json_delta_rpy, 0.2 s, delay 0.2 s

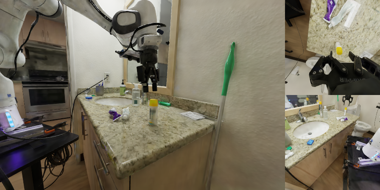R 254 -652 151, -2 -12 -99, 98 -22 1, 69. Camera -183 -800 200, 91 38 -15, 39 -92 3

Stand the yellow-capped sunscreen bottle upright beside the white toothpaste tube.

{"arm": {"position": {"x": -0.3, "y": -0.1, "z": -0.1}, "grip": 0.79}}
